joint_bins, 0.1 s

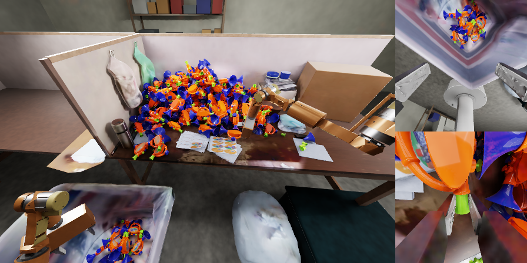R joints 31 62 26 -45 55 82 -35, 1000 -282 68, 26 -7 -96, 88 -38 27, 14. L joints 27 97 -103 -117 15 137 -38, 515 458 -59, -12 1 -99, 65 -75 -9, 84. Base. Camera 401 -1 601, 76 0 -65, 0 -100 0

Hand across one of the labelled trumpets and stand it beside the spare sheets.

128 127 127 124 127 131 133 0 128 128 128 128 128 128 128 254 128 128 128
